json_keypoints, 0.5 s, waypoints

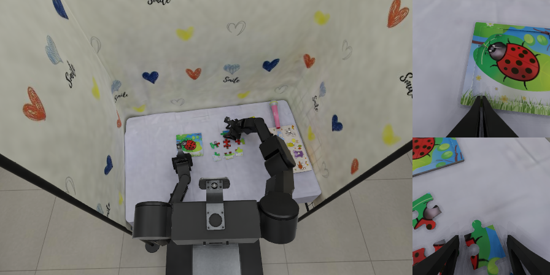R 571 -101 20, 20 66 -72, 95 -31 -1, 58. L 430 156 21, 72 12 -69, 17 -99 0, 3. Camera -158 18 1271, 49 0 -87, -4 -100 -2
{"right": {"points": [546.1, -180.2, 106.5, 533.7, -88.8, 20.5, 607.5, -112.5, 19.6]}, "left": {"points": [344.6, 141.2, 103.5, 432.4, 144.8, 20.9, 428.5, 167.4, 21.0]}}

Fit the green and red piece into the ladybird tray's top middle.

{"right": {"points": [545.6, -178.3, 98.9, 532.4, -87.8, 12.0, 606.6, -111.3, 11.1]}, "left": {"points": [345.6, 138.0, 98.4, 432.3, 141.6, 14.7, 428.4, 163.8, 14.7]}}
